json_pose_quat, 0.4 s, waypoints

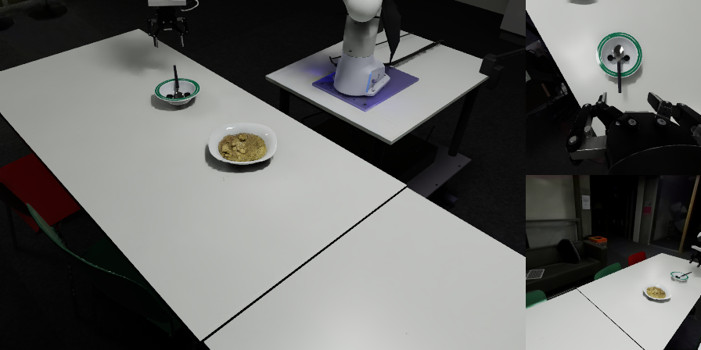R 427 -533 146, 22 32 -92, 86 -51 2, 88. Camera 1289 896 909, -52 -56 -65, -73 68 0
{"arm": {"position": [0.427, -0.533, 0.146], "rotation": [0.088, -0.850, -0.488, -0.177], "gripper": 0.088}}

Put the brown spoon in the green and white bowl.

{"arm": {"position": [0.420, -0.530, 0.151], "rotation": [0.101, -0.854, -0.482, -0.171]}}
